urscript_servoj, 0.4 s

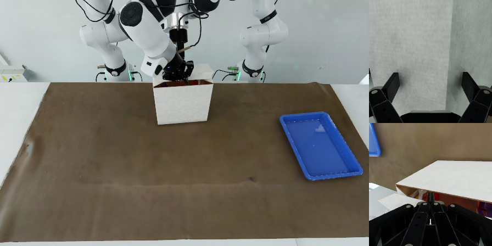R joints 18 -3 13 -107 31 106 20, 418 -12 282, -20 45 -87, 0 -89 -46, 0. L joints 6 -44 -68 -131 1 136 24, 326 -33 249, 71 6 -70, -70 -7 -71, 87. Camera 1041 -46 876, -58 3 -82, 2 100 2
servoj([0.3082, -0.0528, 0.2183, -1.8727, 0.5441, 1.8537, 0.3548]) # right
rq_move(254) # right
servoj([0.1049, -0.7679, -1.1941, -2.2817, 0.0111, 2.3701, 0.4221]) # left
rq_move(1) # left

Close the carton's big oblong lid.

servoj([0.3130, -0.0768, 0.2262, -1.9491, 0.5559, 1.9048, 0.3328]) # right
rq_move(255) # right
servoj([0.1269, -0.7639, -1.2399, -2.3254, 0.0062, 2.4150, 0.3925]) # left
rq_move(0) # left
